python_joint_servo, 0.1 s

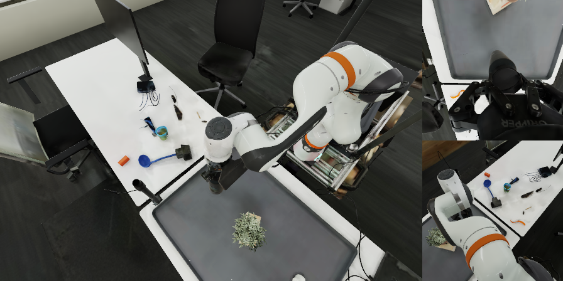R joints -29 8 11 -106 -2 114 73, 567 -190 272, -2 0 -100, 100 -1 -2, 60. Camera 771 -6 1002, -35 -38 -86, -74 67 0
arm.servo_j([-0.503, 0.132, 0.188, -1.852, -0.030, 1.998, 1.276])
arm.gripper.move(0.060)

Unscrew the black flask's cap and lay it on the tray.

arm.servo_j([-0.497, 0.180, 0.191, -1.830, -0.031, 2.037, 1.292])
arm.gripper.move(0.020)
